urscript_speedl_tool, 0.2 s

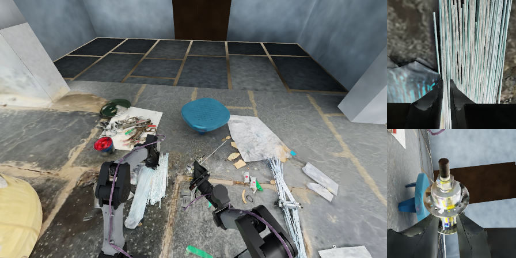R 3 656 401, -68 -12 73, 11 -99 -7, 22. L -240 854 510, 2 94 33, 100 -1 -4, 8. Camera 876, 0 71 70, 100 0 0

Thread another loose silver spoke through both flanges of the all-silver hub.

speedl(in_tool([0.002, 0.002, 0.000, 0.00, 0.00, 0.00]), a=5) # right
rq_move(255) # right
speedl(in_tool([-0.004, -0.007, 0.005, 0.00, -0.06, 0.00]), a=5) # left
rq_move(255) # left
